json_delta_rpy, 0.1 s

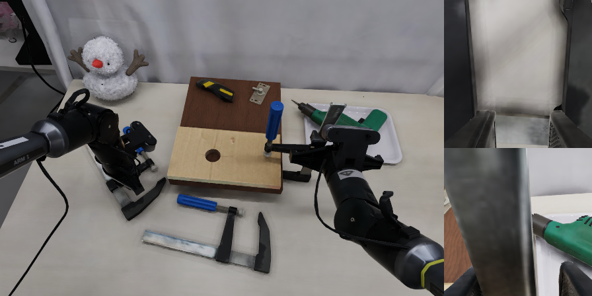R 425 -212 198, 92 3 -39, 3 -100 -2, 38. L 347 218 70, -2 1 -100, -68 -74 1, 29. Camera 90 -34 664, 53 6 -85, 11 -99 0

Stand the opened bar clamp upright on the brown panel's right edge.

{"right": {"position": {"x": 0.4, "y": -0.2, "z": 0.9}, "rotation": {"roll": 0.0, "pitch": -0.2, "yaw": -0.3}, "grip": 0.41}, "left": {"grip": 0.28}}
